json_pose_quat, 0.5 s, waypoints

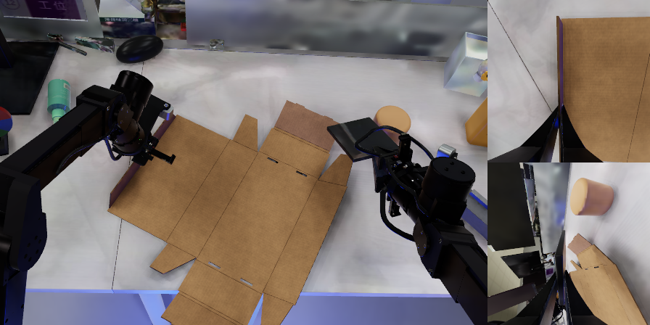R 452 -267 165, 87 28 -40, -37 -16 -92, 9. L 486 175 36, 27 -9 -96, -40 -92 -3, 2. Camera -4 -1 857, 51 -3 -86, 6 -100 7
{"right": {"position": [0.452, -0.267, 0.165], "rotation": [0.437, -0.687, 0.477, -0.331], "gripper": 0.009}, "left": {"position": [0.486, 0.175, 0.036], "rotation": [0.014, 0.968, -0.204, 0.144], "gripper": 0.002}}

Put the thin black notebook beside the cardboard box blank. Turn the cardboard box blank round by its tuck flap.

{"right": {"position": [0.422, -0.204, 0.165], "rotation": [0.394, -0.747, 0.462, -0.269], "gripper": 0.000}, "left": {"position": [0.526, 0.165, 0.047], "rotation": [-0.057, 0.933, -0.303, 0.186], "gripper": 0.000}}
